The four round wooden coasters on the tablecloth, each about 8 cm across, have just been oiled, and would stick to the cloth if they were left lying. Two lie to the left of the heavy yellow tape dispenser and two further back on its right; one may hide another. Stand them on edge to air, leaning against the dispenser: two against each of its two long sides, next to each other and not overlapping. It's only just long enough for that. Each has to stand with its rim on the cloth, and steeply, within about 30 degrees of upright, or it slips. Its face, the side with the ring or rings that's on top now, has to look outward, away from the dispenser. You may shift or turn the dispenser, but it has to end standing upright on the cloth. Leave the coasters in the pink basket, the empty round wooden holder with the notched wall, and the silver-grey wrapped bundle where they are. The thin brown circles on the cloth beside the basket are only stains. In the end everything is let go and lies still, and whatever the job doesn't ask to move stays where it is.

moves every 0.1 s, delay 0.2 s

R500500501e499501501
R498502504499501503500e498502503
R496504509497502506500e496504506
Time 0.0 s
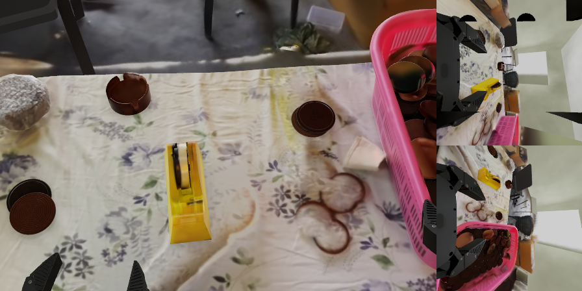C558 R573624312483556581598498521108e636629223 L458659306509523597600500490108e446638158

R493506514495503508500e493506511
R490508519494504510500e491507515
R486511522493504512500e488509517
R484515525492504513500e486510519
R480518528491505513500e484509522
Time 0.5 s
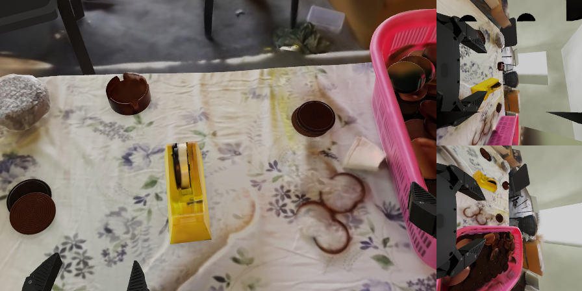C558 R570627318480559578598512516108e634631227 L458659306509523597600500490108e446638158

R475522529489505513500e482508526
R470525529488505512500e480507529
R466528529488505510500e479505531
R462531528488504508500e478502533
R460534526488504506500e477500534
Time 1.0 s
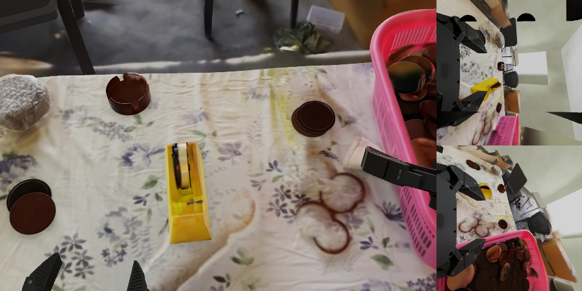C558 R559639332473568568593536502108e625635239 L458659306509523597600500490108e446638158

R459535524488505503500e475497535
R460536522488505500500e474494536
R464536521490504497500e474490535
R469536521492505494500e475488534
R475534520494506492500e475485532
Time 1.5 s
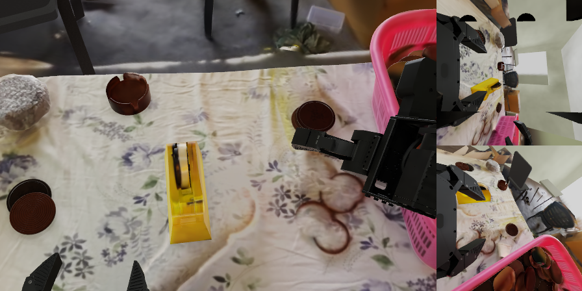C558 R540657345474579555590540485108e613634256 L458659306509523597600500490108e446638158

R483531520497506490500e476483530
R492527522499506487500e477481528
R500521524501507486500e478480526
R506514527504507486500e480479524
R513509529506507486500e482479521
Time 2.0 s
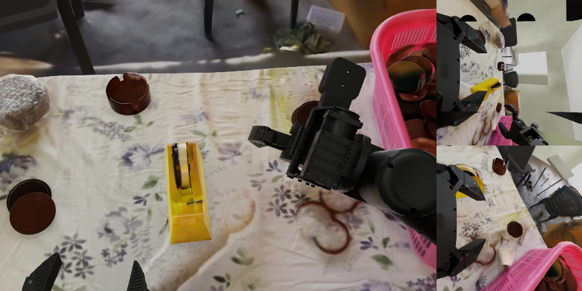C558 R531673355494586551593524471108e601627271 L458659306509523597600500490108e446638158

R518502529507507486500e484479518
R520496529508507487500e485480516
R520492527508506489500e488482513
R519489524507505490500e490485510
R517488521506504492500e492488508
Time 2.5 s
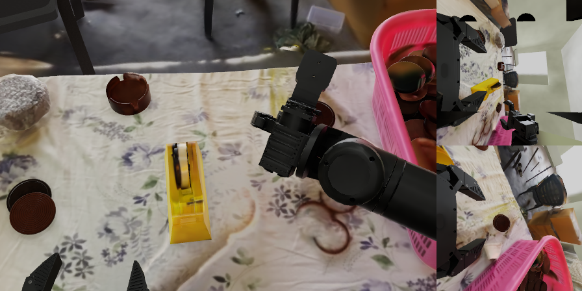C558 R539676369520579558592506460108e593617280 L458659306509523597600500490108e446638158

R513490516505503494500e495491506
R508493509504502497500e497494503
R502496504e499497501
R500498501
hold
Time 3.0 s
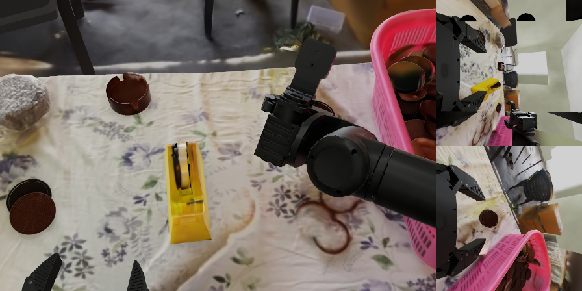C558 R546673376531571563590500455108e590613283 L458659306509523597600500490108e446638158

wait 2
L499500502e499501502
L496502507500497497500e496505507
L492504515500494494500e491509514
L491508522499493493500e486513521
L488511527498492492500e482516528
L485515531496490491500e480516534
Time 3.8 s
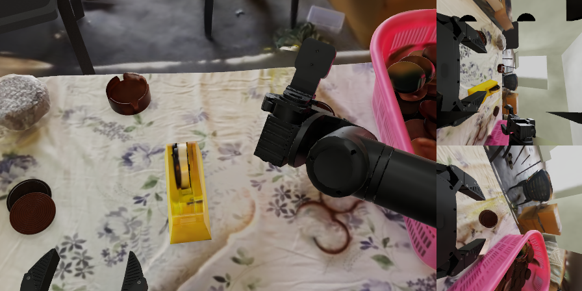C558 R545672376531571563590500456108e590612283 L456659309506523597600495495108e444639160

L482520533494489492500e478516539
L480523533492488493500e476513543
L477526532489487494500e474510546
L474526530488488496500e474506548
L470524526487487498500e474501548
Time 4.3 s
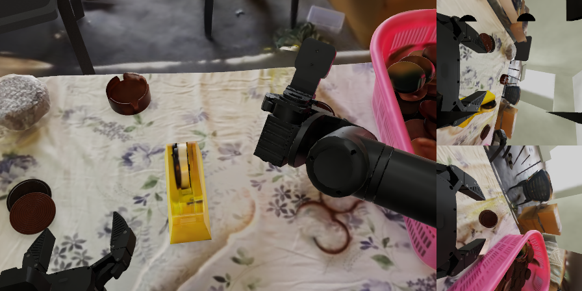C558 R545672376531571563590500456108e590612283 L446671325488535593596480520108e433647179

L466523521485487500500e475497546
L465518516485488501500e477493544
L462513511486487503500e478490539
L463508507487488504500e481489534
L466504503488490504500e484488529
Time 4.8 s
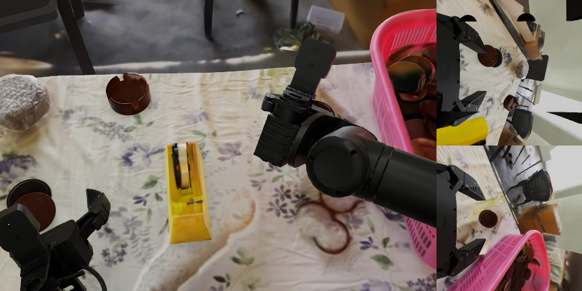C558 R545672376531571563590500456108e590612283 L429684334469559575587486547108e420646202

L470500501491492504500e487489522
L477499500493494503500e490491516
L487499499496496502500e494494510
L494498500e497497504
hold
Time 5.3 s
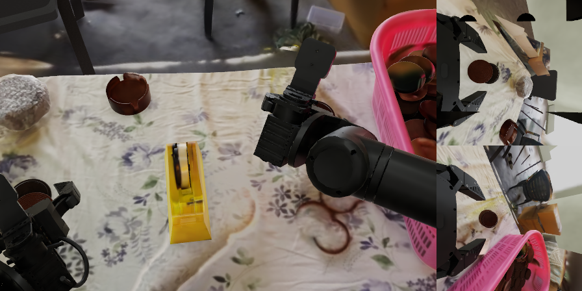C558 R545672376531571563590500456108e590612283 L415686335455568558579500561108e414641213

hold
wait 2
R502504504 L500501501
R504509508 L500502501
R506511510 L500503500
R504510508 L500502500
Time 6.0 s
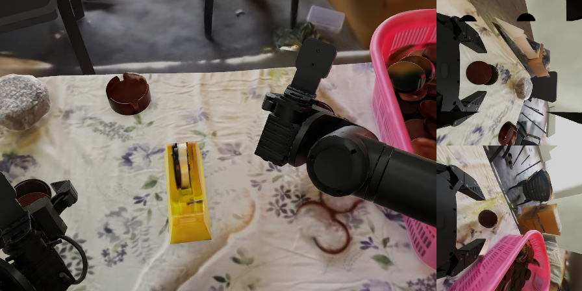C558 R546673377531571564590501455108e589612283 L413686335454568556578502563108e413641215

R504511507 L501503500
R503512507 L501504500
R504513508 L502504500
R504512506 L502503500
R504512506 L501503500
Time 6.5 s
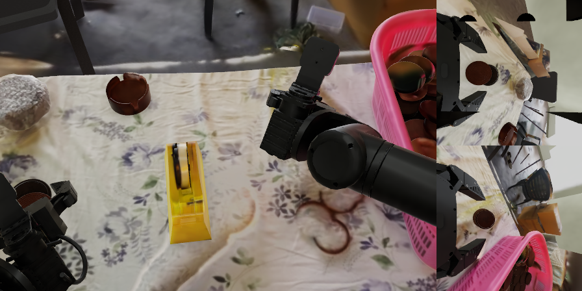C558 R549677382531570564589501455108e587613284 L413686335453568556578502563108e413641215

R504514507 L501503501
R504514508 L501504501
R504513506 L502503500
R503513505499500499495 L501502501500500500494
R503515505499500500495 L501502501500500500494
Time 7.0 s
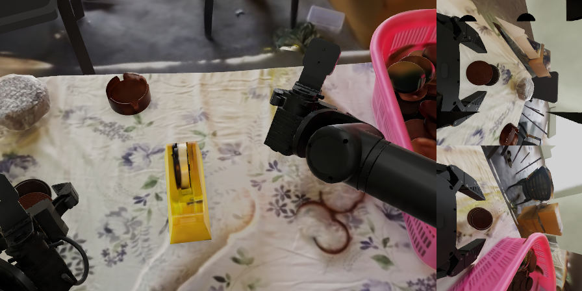C558 R551681386531570564589501455108e584613284 L413688335453568556578502563108e414641215

R503516505 L501503501500501500495
R503514503 L501502501
R501513501499500499494 L501506500500500500494
R500513501499500500494 L501509500500500500495
R500512499499499500495 L502509500500500499495
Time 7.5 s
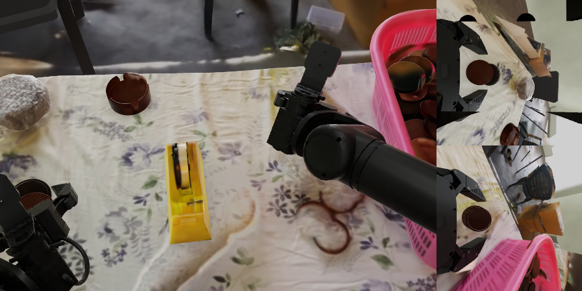C558 R553687390532570564589501455103e579614283 L413689335454568556578502562102e414641215

R501510498 L501507500
R500507498499500500467 L501504500500500500467
R500504498499500500468 L501503500500500500467
R498503498500500500473 L501501500500500500473
R499503499500500500488 L501501500500500500487
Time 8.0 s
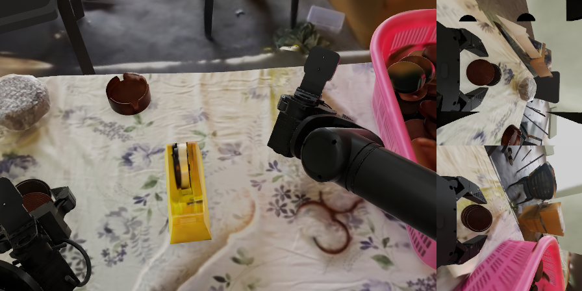C558 R553690390532570564589500455085e576615283 L413692335454568556578502563086e415642215

R499503498499500500489 L501501500500500500486
R499503498499500500489 L501501500500501500486
R499502499
R499496499 L501495499
R499491499 L500489499
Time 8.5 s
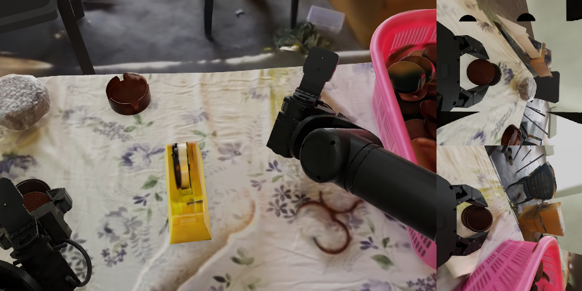C558 R553690390532570564589500455077e576615283 L413692335454568556578501562079e415642215

R498486499 L500485501500499499490
R499482501500501502490 L500484502
R498481502500501503490 L501482503500499498490
R499486503 L501487502
R495490499499502505490 L504490504500498495490
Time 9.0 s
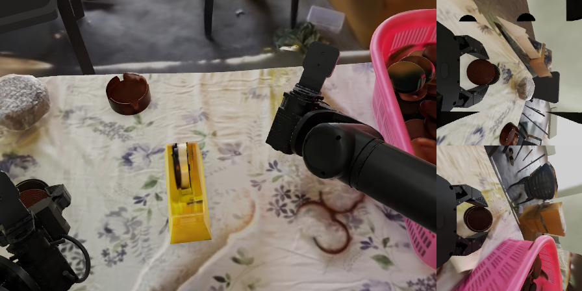C558 R552687389531572562589500455077e579614284 L414687335454570555578501563079e414642216

R491492495497504508490e505492504 L510494504499496491490
R489491495497504509490e504491504 L511491506499495490490e512508512
R494491500499502505490 L506494505499497494490
R494494498499503505490 L506496505500498495490
R491496495498504507490 L509499505499497493490
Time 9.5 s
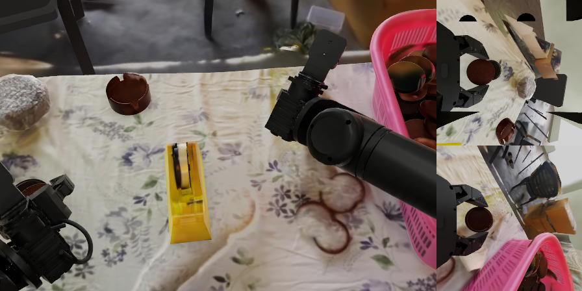C558 R548684387526577558587507451077e581611285 L418684336460576551574494567079e417643219

R488497494497503508490 L512498506498496492490
R489499493497503508490 L512497507498496492490
R494498496498503505490 L508497505500498495490
R493499496498503505490 L507498504500497495490
R490499494497504506490 L510499505499496492490
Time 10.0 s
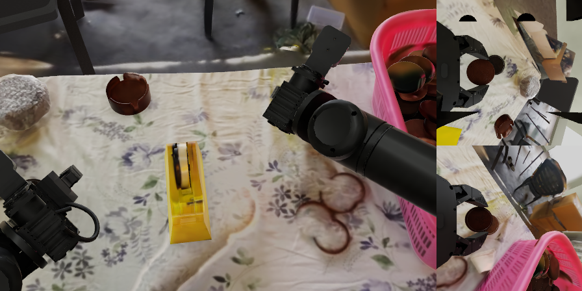C558 R543683384519583553583515447077e582611285 L424684338467582547569487571079e421645224

R487499492497504507490 L513498507499496491490
R485498492497503508490 L511497507499496492490
R491499496498502505490 L507498504499498495490e499497507
R493498496498503505490 L507498504499497494490e498497507
R490499494497504507490 L509499505498496493490
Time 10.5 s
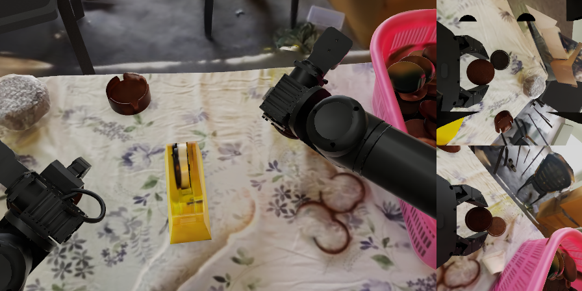C558 R538683380513587548579521442077e581612284 L429684340476587543563481575079e425647228

R487499493497504508490 L513499506498496492490
R487499492497504508490 L513498506499496492490
R490499495498502505490 L507498504500498494490
R491498495498502505490 L507498504499498494490e495495506
R489498494497503507490e503497501 L509499505499496493490e496494508
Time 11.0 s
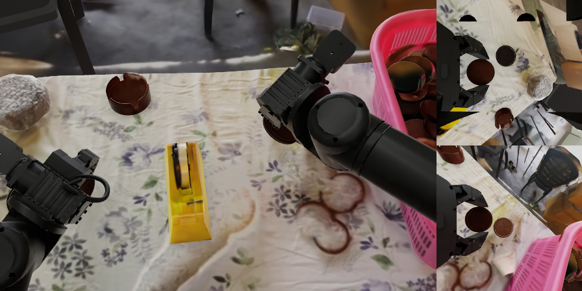C558 R533683377505590543572526436077e581613284 L435684342484591539556476579079e428647232

R487499493497504508490e503497501 L511498506499496493490
R490497495498504507490 L513499505498497492490
R493496497499502505490 L509498505499498494490
R493498497499502505490 L507498505499497494490e495494506
R490499495498503507490 L510499505498496493490e494493507
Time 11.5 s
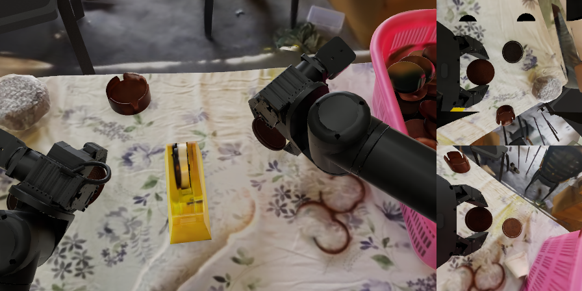C558 R527683373497593538566530431077e582613284 L441684344494593536548471583079e428646236

R488499493497504508490 L511498506499496493490
R488498493496504508490 L513498506499496492490
R492499496498503505490 L508499504499498494490
R491498496498503505490 L507498504499498494490e493493506
R488499493497503507490e502499500 L509498505499496493490e492492507
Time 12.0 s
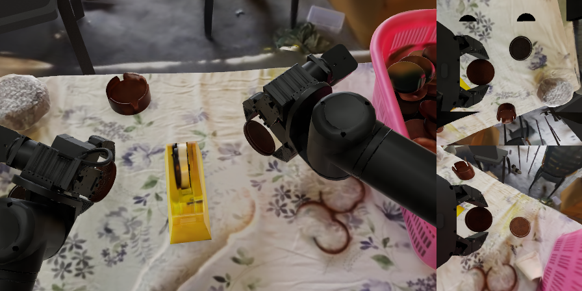C558 R522683370488593534558534426077e583614283 L446684346504594533539468586079e429644239

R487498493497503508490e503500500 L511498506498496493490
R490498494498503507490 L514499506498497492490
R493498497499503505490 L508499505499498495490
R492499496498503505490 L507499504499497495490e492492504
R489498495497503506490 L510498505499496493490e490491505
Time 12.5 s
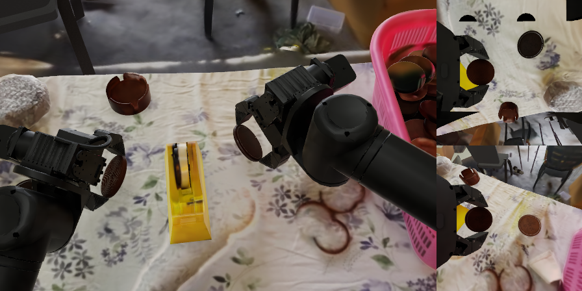C558 R516683366479593530551537422077e583615283 L452684348514594530531467589079e429643242

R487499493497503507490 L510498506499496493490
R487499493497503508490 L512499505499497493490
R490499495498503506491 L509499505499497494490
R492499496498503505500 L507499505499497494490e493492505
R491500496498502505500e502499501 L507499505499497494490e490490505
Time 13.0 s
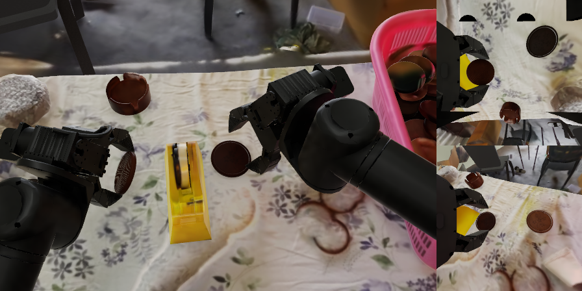C558 R511683363470592527543538418067e583618281 L457684350523593528522467592079e428641244

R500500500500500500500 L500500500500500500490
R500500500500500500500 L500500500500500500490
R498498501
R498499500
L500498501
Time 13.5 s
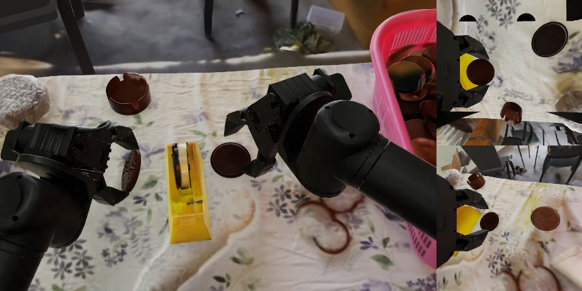C558 R509684362467591525540538416066e583618281 L459685350527592528518467593079e426639246

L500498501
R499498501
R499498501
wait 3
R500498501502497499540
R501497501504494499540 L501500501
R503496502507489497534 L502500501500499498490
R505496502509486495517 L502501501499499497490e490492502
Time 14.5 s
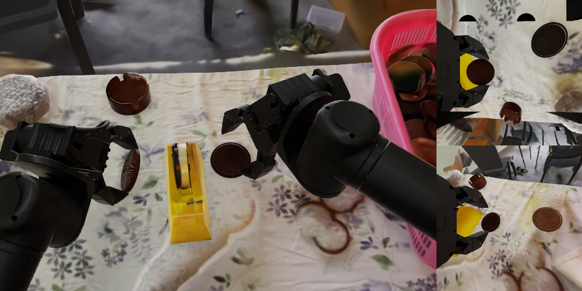C558 R508683361465590525542539418082e584618281 L459684351528592528517467593079e426638246

R504496502510485495506 L501502500499499497490e488490502
R504496502511484495500 L498502501499499499490
R504498502511484495500 L502502500
R504499502511484495500 L503501501499499498490
R504500502510484494500 L504501501499499497490e494493502
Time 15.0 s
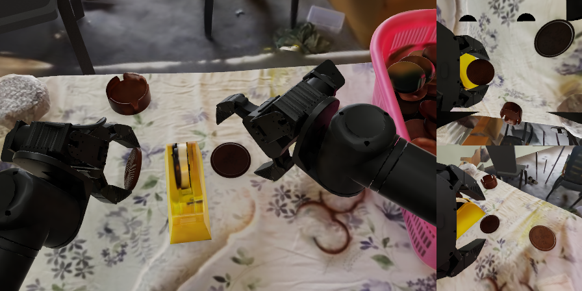C558 R508681362464588531563548439108e590616281 L461684351532591528514467593079e423636246

R504500501510484494500 L503501501500498497490e491492502
R503499502511484495500 L500502501
R504500502510484495500 L503502500499500499490
R503501502510484495500 L503501501499499498490
R503501503511485494500 L503501501499499497490
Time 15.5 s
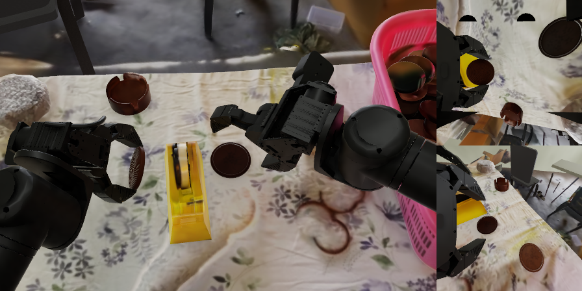C558 R508681362461584537581551470108e595613282 L463685352535590528510467594079e422634247

R504503502510485494500 L504501501499499497490e495494502
R502502501510484495500 L503502501499499498490e493493502
R503502503511484495500 L500501501499499499490
R504503503510485494500 L501502501499499498490
R502503501510485494500 L502502501500499498490
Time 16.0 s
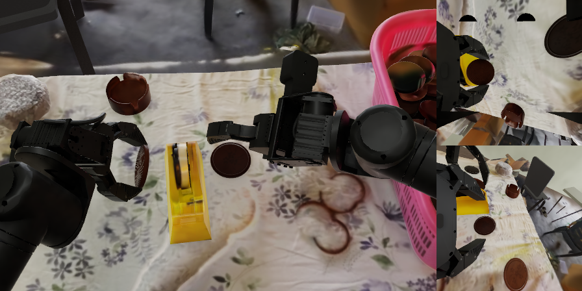C558 R507681363455580540588547505108e598609283 L465685352539588527507468594079e421633248

R502503502510485494500 L503501501500499498490
R502504501510484494500 L504502500499499497490
R500504502510484495500 L504503500499499497490e497496501
R501504503511485495500 L502503500499498498490e496496501
R502505502510485494500 L500502500499499499490
